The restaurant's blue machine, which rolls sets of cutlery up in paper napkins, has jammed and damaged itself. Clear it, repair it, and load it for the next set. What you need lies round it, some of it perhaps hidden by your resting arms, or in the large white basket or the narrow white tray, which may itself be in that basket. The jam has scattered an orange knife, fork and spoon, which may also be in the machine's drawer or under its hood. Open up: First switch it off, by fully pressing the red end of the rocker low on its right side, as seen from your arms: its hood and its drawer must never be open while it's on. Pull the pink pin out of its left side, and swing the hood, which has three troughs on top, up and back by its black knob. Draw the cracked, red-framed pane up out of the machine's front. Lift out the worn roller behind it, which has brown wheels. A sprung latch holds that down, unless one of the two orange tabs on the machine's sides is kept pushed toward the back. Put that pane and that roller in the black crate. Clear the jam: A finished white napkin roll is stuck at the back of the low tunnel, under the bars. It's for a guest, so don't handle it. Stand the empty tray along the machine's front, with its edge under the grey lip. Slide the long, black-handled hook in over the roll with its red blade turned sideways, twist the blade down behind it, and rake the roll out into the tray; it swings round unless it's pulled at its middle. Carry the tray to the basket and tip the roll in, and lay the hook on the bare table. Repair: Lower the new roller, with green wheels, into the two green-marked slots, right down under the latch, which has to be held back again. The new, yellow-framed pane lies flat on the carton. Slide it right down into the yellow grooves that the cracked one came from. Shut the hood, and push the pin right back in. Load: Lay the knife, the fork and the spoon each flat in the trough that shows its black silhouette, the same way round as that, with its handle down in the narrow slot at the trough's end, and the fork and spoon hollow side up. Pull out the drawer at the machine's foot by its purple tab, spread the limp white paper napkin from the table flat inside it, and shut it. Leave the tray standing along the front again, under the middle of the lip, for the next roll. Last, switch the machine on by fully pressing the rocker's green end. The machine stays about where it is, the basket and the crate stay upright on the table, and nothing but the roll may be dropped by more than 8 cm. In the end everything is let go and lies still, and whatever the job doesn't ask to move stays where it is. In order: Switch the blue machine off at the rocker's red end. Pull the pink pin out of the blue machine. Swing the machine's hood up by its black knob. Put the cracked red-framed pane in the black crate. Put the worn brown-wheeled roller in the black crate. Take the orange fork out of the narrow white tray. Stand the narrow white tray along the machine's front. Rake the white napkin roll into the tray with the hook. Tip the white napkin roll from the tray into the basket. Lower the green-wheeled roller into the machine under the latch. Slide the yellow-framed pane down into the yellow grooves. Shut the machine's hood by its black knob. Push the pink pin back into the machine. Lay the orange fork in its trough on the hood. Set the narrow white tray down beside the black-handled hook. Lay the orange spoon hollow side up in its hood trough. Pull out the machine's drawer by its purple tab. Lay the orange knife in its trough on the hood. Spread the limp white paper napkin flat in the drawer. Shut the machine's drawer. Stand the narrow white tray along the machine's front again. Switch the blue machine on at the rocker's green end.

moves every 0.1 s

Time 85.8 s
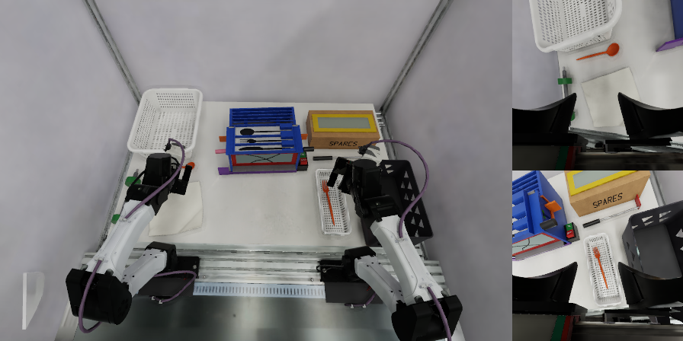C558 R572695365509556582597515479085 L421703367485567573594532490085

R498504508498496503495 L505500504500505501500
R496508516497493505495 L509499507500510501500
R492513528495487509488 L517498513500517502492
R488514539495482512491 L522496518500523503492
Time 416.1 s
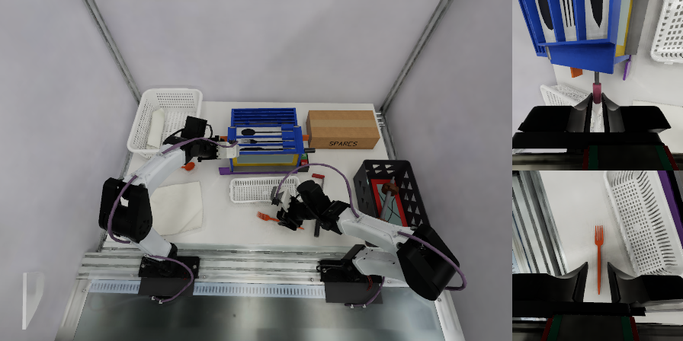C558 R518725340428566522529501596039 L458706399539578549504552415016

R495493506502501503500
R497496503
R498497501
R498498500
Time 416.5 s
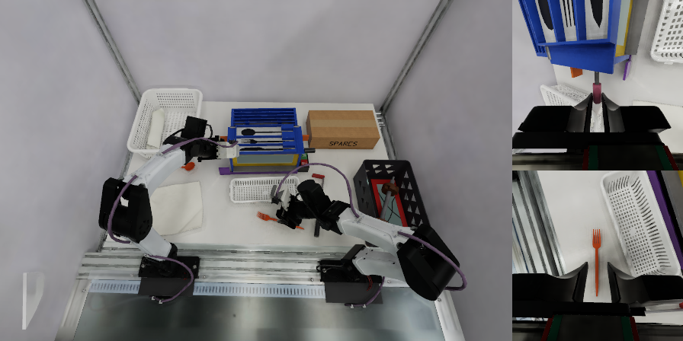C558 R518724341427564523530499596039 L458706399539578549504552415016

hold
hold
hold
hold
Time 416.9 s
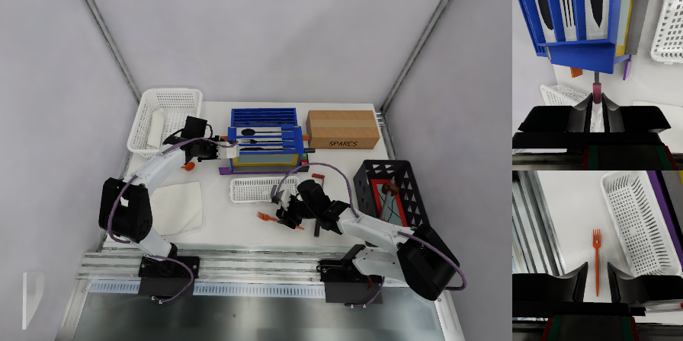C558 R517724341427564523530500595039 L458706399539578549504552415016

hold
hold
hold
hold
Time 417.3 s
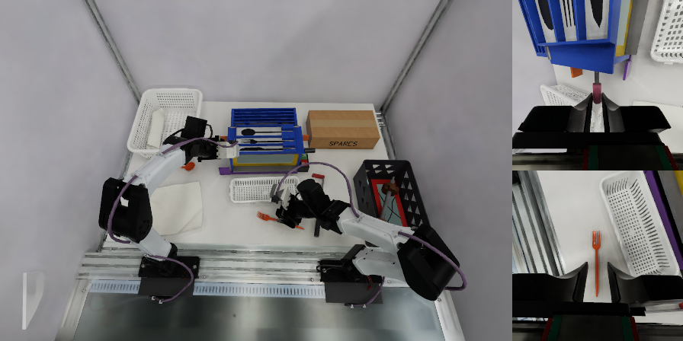C558 R517723341427564524530499595039 L458706399539578549504552415016

R501502499
R501502499
R501502499
hold
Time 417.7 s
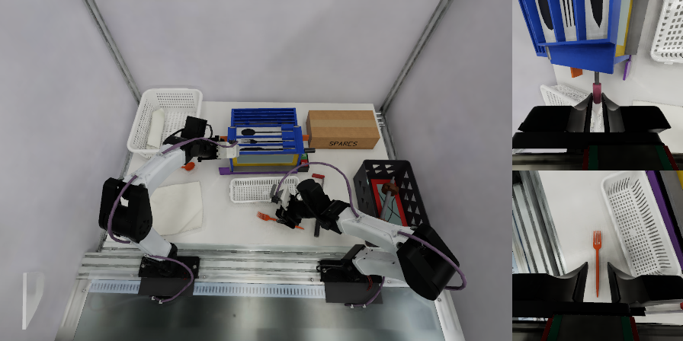C558 R517723341426564523530500596039 L458706399539578549504552415016

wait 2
R502505499 L502500498500501499490
R503509498 L503500497500502498490
R504516497 L503501497
R505522496 L502501497
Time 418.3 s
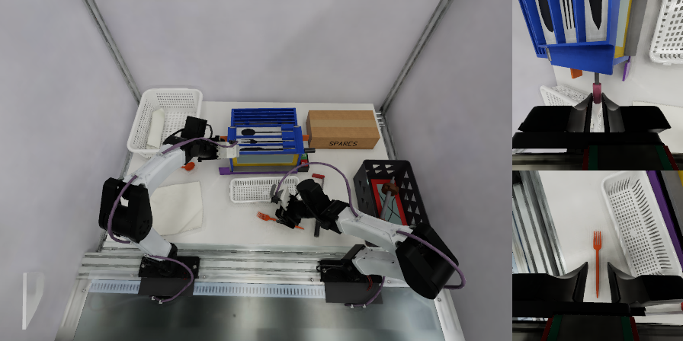C558 R517724341426563522529500596039 L459706399540578549504552414016

R507527495 L501501497
R507526495 L501501498
R504518498 L501501498
R502514500 L500501498
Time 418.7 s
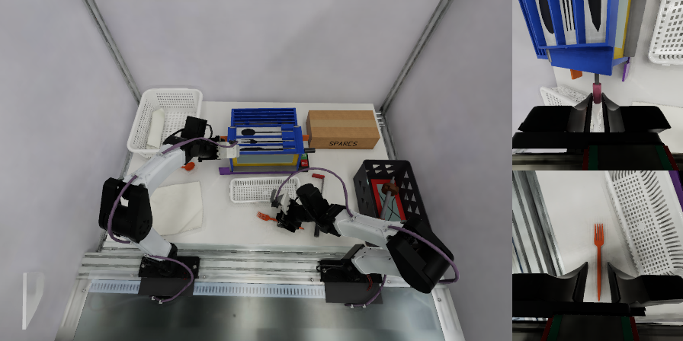C558 R518730340427565521529501596039 L459707398541577548504551414016

R502513501 L500501498
R503514499
R504515498 L500498500
R503515498 L500496501
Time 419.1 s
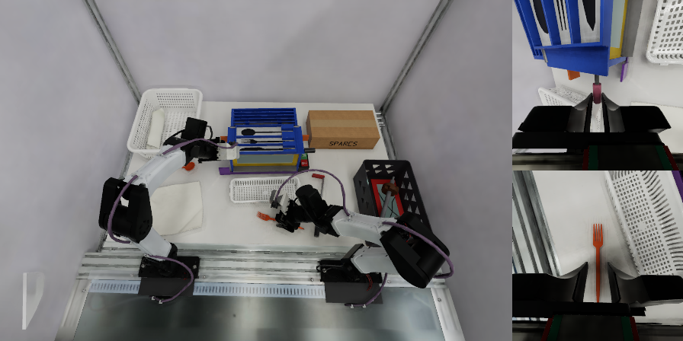C558 R517732340426564522529501596039 L459708398541578547503551414016

R503515498 L500496501
R504513498 L500497500
R504509498 L500498500
R504507497
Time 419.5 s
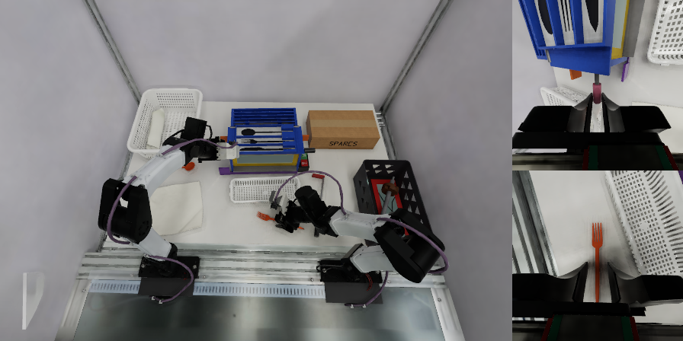C558 R517735341426564522529501596039 L459707398542577548504552415016

R505507497
R506508496
R506508495
R506507496
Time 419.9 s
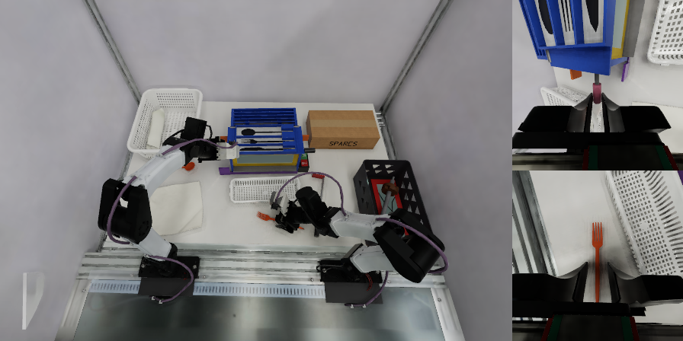C558 R517735341426563523529500596039 L459707398542577548504552415016

R504505497
R505505497
R505505497
R505505497
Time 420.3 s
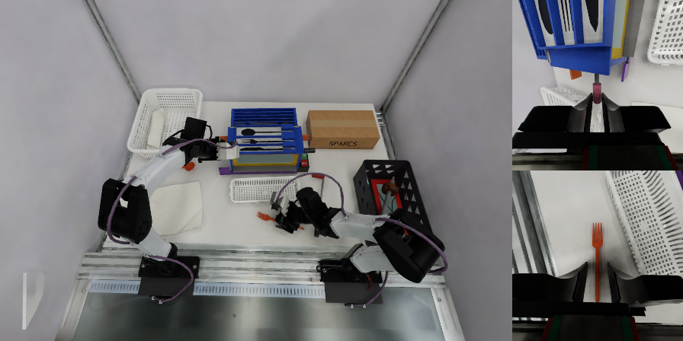C558 R517735341425562523529500596039 L459707398542577548504552415016

R505505497
R505505497
R505505497
R504505497
R504505497
R504505497499500497462 L501500500
R504505497499500497462 L503500500
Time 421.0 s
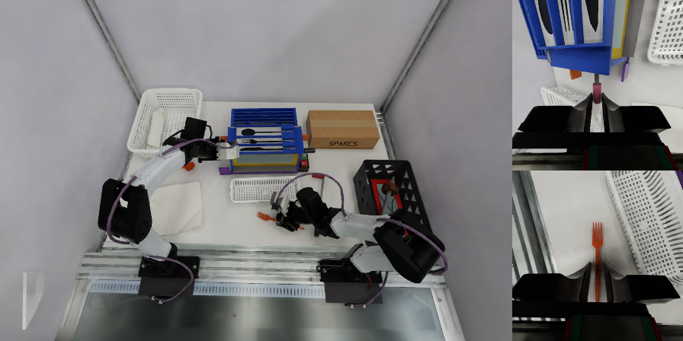C558 R517735341425562523529499596016 L459707398542577548504552415016

R504493497499500498476 L506500500
R503481497499500498494 L507501501
R507467499500499498494 L509501501
R508454505502498499494 L510501502
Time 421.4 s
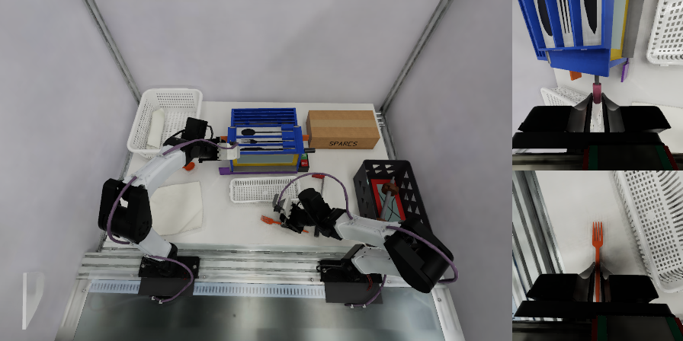C558 R522734337429567520529502596008 L460707398541577548503552415016

R502452513504498502494 L510501502
R504447516506495503494 L512501503
R508449513506492503494 L513501503
R514446513506490503494 L515501503
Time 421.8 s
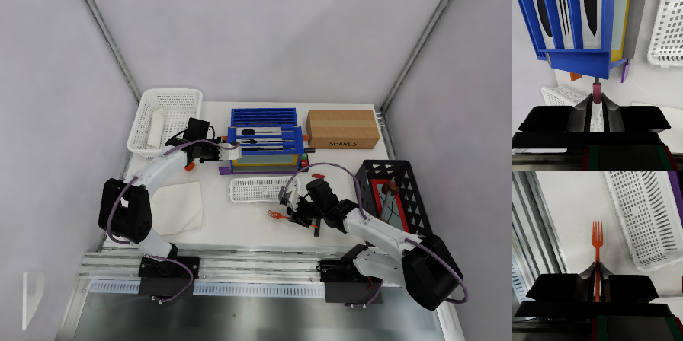C558 R527726339432570520530502595008 L460707398540577549503552415016

R506452511508490505494 L514501502
R506451510508489505494 L514501502
R509452508508488504494 L515501502
R514444512508488504494 L516501502
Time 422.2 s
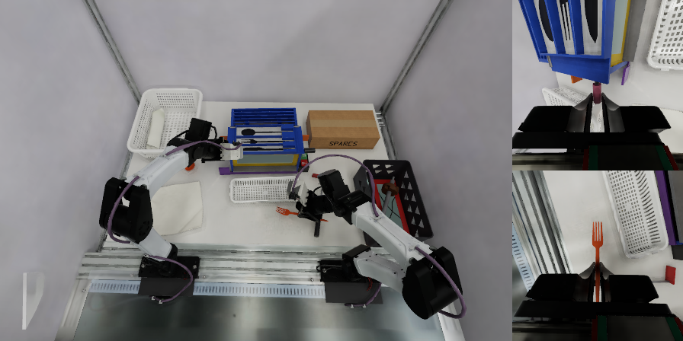C558 R534718340433572517526502597008 L462707398540577550503553415016

R508448514510490506494 L514501502
R506450514509488506494 L513502501
R507454515508488505494 L513502501
R512448523508488505494 L513502502
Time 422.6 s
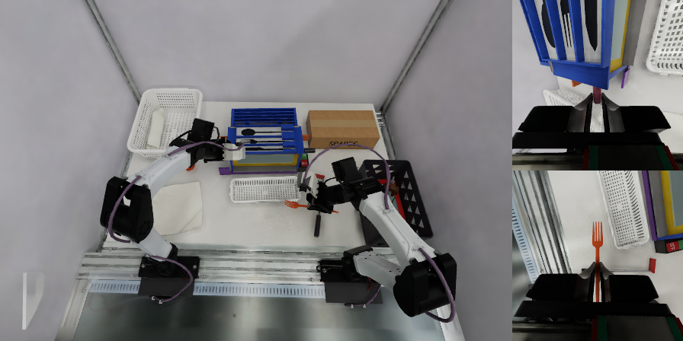C558 R542707344433573515522499598008 L464707398541576550503554416016

R506454522509489505494 L511502502
R503458525509489505494 L511503501
R501461528509489505494 L511503501
R503457539509490506494 L512504501
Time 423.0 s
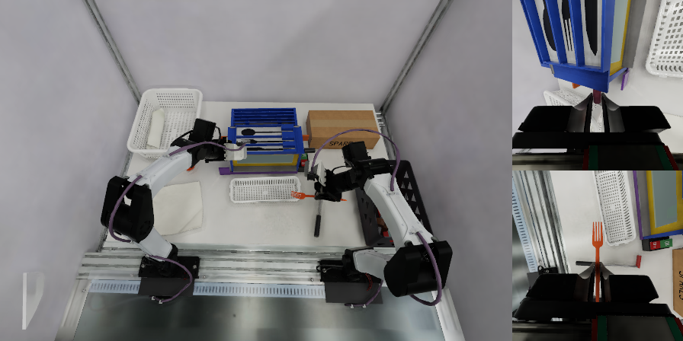C558 R547699351433574511516499599008 L465707398541576550503554416016

R501462536510492506494 L512504501
R497466538510492507494 L510504501497499500490
R493468539509493507494 L508504501497499500490
R493466549509494507494 L508504501497499500490
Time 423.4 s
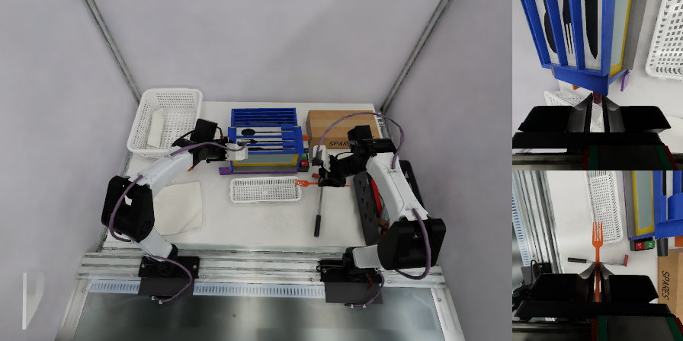C558 R549694360432573509511498599008 L466707398541576550504554416016

R493470544510495507494 L508504501497500500490
R492471544510495507494 L508504501497500500490
R492471544509496507494 L508504501
R492468553510496508494 L507504502
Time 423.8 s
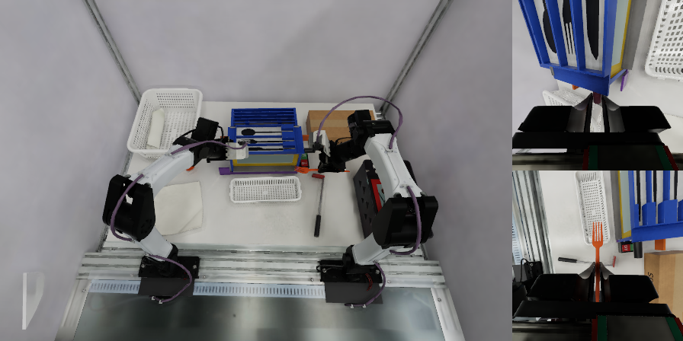C558 R549690372432573508508497600008 L466707398539577550504552415016

R492472545509497508494 L507504502
R488473543509496508494 L507504502
R482472542508496507494 L507504502
R477469550509495508494 L507504502
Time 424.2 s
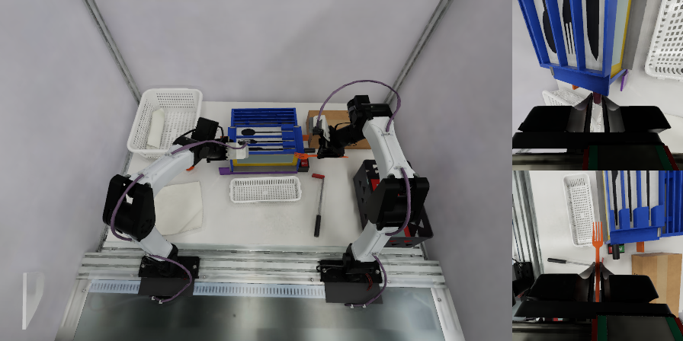C558 R549687384431571509507495600008 L466707398539577549504552415016

R479474540509496507494 L508504502
R469478532507495508494 L508504502
R460478527507495508494 L507504502
R451475533508495508494 L507504502
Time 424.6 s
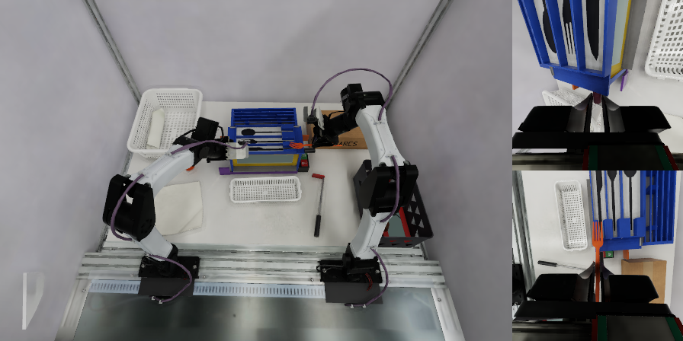C558 R544686393430571507503493600008 L466707398539578549504552415016

R458477528507496508494 L507504502
R457480523506498508494 L507504502
R454481519506498508494 L507504502
R446479520507498508494 L508504502
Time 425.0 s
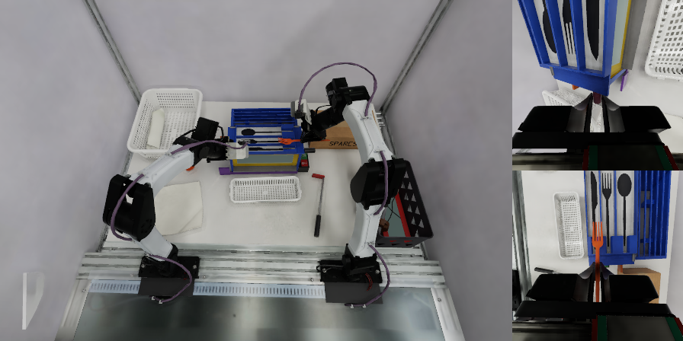C558 R536686397429570505501494600008 L466707398539578549504552415016

R451479520508498508494 L508504502
R451480521508499508494 L507504502
R453481521508500508494 L507504502
R447480524509499508494 L507504502
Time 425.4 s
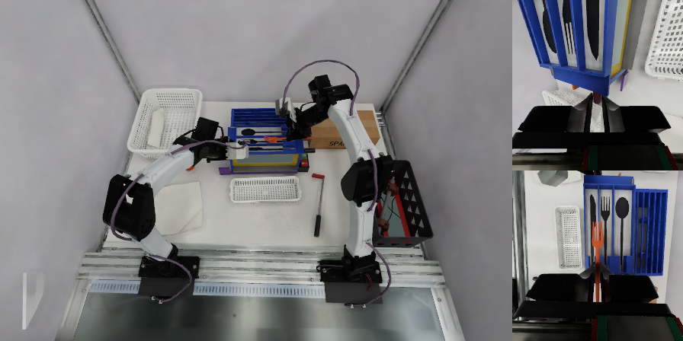C558 R522686399427568503498494600008 L466707398539578549504552415016

R454480521509499507494 L508504501
R455485519509499506494 L507504502
R462488518509500506494 L507504502
R464489519509501506494 L508504502
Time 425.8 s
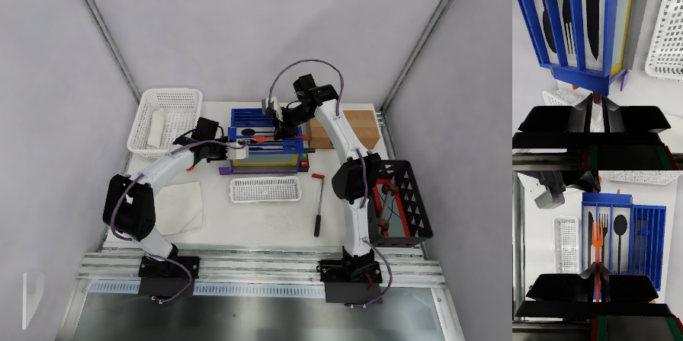C558 R512687400426568501496494600008 L466707398539578549504552415016

R465488520510500506494 L507504502
R470485519510500506494 L507504502
R476486518510500506494 L507504502
R482487516510501506494 L507504502
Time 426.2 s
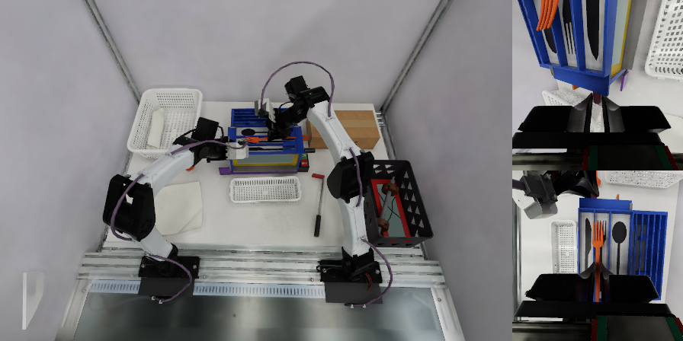C558 R507690402426567501495493600008 L466707398539578549504552415016

R485488515510501506494 L507504502
R485492512509500506494 L507504502
R485487511509500506494 L508504502
R486483510510500507494 L508504502
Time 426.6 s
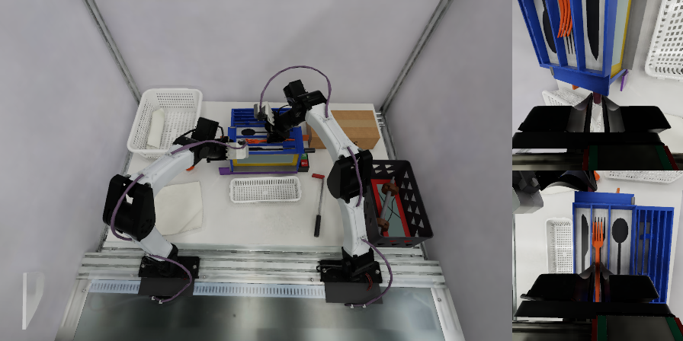C558 R506695403427568501496494600008 L466707398539578549504552415016

R486480510510500507494 L508504502
R486479509510500507494 L507504502
R486479509509500506494 L507504502
R486479508509499506494 L508504502
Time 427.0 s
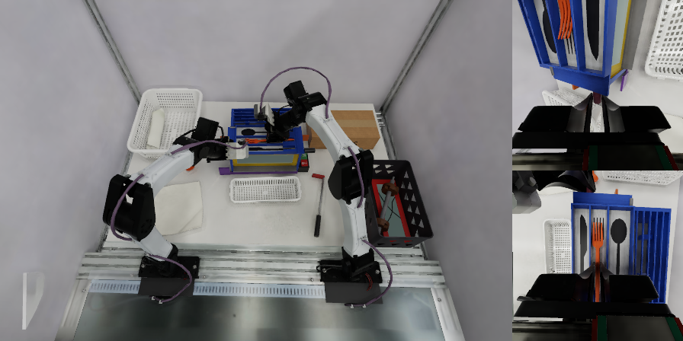C558 R506695403426567502496492600008 L466707398539578549504552415016

R487479508508499506494 L508504502
R487479507508499505494 L507504501
R487479507508499505494 L507504502
R488479507508499505494 L507504502
R490480507507500505494 L508504502
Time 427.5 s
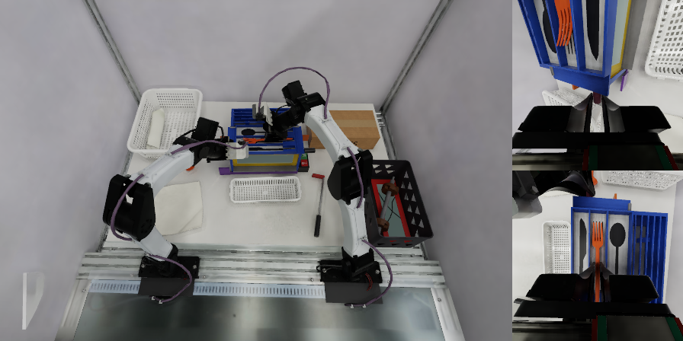C558 R504695404425566503495490599008 L466707398539578549504552415016

R494482506506500504494 L507504502
R497483505505500504494 L507504502
R498485502504500503494 L508504502
R499488501503500502494 L508504502
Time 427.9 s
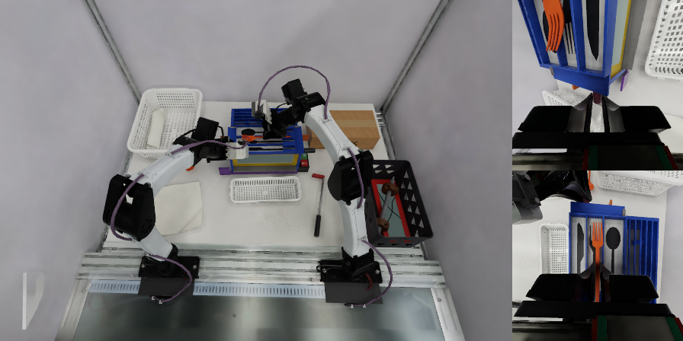C558 R503692405424564506496486599008 L466707398539578549504552415016

R499491501 L507504502
R500497499 L507504501
R500503498 L507504502
R500505498 L507504502
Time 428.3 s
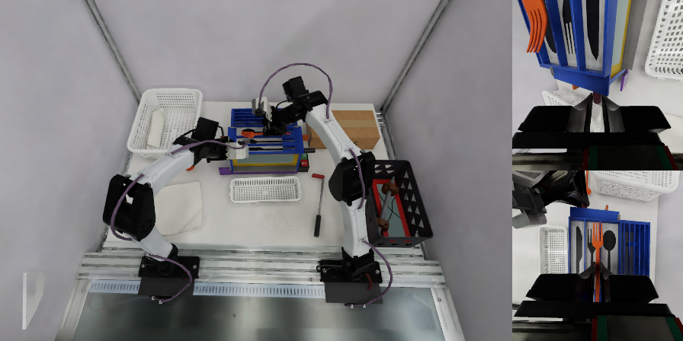C558 R502689406423563508497483598008 L466707398539578549504552415016

R500505498 L507504502
R500505498 L507504502
R501505498 L508504502
R501505498 L507504502
R501505498 L508504502
R501505498 L508504501
R501505498 L507504502
R501505498 L507504502
R501505499 L507504501
R501505499 L508504502
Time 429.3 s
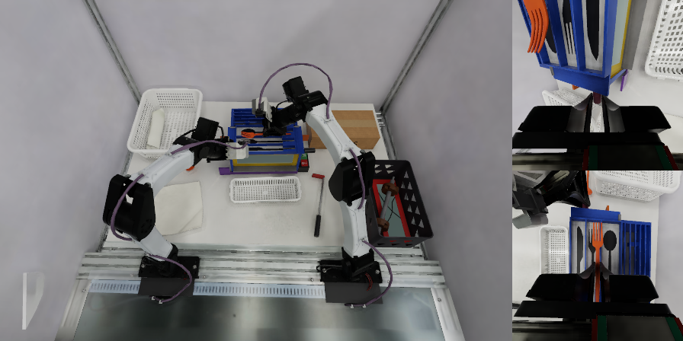C558 R502689405423563508496484599008 L466707398539578549504552415016

R501504500 L507504502
R501506497 L505503501499501499508
R501507494 L503502500
R501506495 L501501500499501499514
R500496499 L499500499499501499510
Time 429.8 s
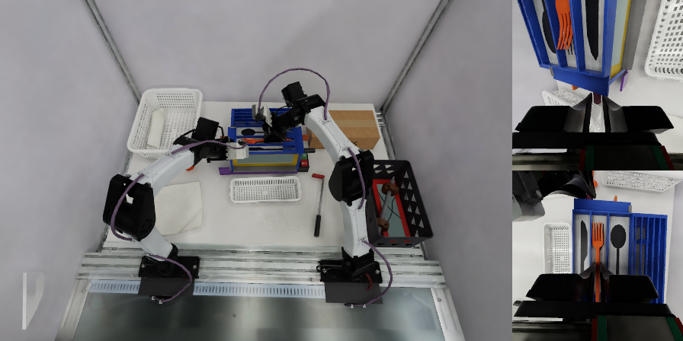C558 R503695403424565504496490599008 L466707398540578549504552415023

R498487503505500502494 L499500499500501499518
R498488503506500503494 L498498500500501499509
R498492503505500502494 L491489496500500500507
R498494503505500502494 L484480493
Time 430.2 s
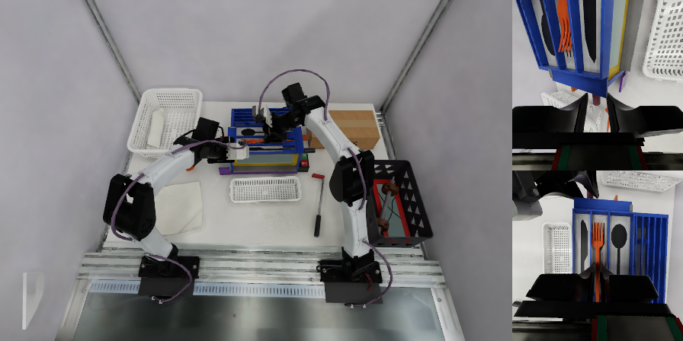C558 R503695403424565504496489599008 L467708397541578547503550414036

R498494504505500502494 L476470488501499499500
R498497503505500502494 L471460487502497497500
R499499503504500501494 L470464487504491493500
R499501503504501501494 L473476487504486489500
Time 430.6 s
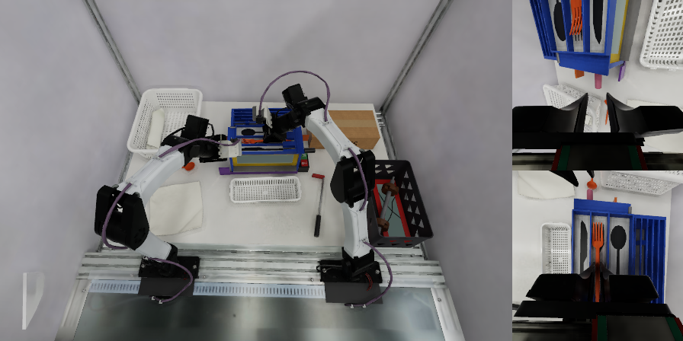C558 R503695403423563505496487599008 L461699394541576551509552415036

R500501503503501500494 L477493486503482486494
R500501503503501500494 L478506485501479484494
R501501503 L479507490502477483492
R501501503 L480502494504476482500
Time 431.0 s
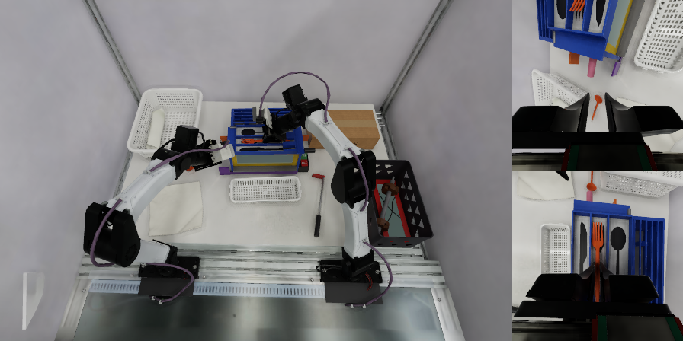C558 R502696403422562505496486599008 L456701388541572556527549417029

R502500503 L479498497506475482494
R502500503 L478497497506474482500
R502500502 L476498499506473482495
R502500502 L474500501506472483500
